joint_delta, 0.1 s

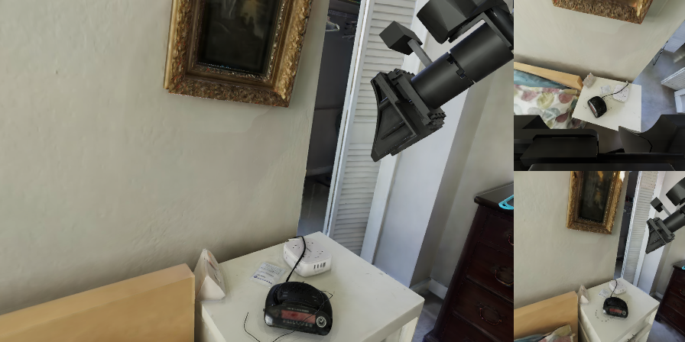R joints -1 89 84 -41 7 12, 405 -17 381, 69 -13 -71, -24 -97 -6, 73. Camera 370 513 506, 42 -84 -33, -88 -47 6

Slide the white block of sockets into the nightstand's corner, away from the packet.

R488653591497590652500
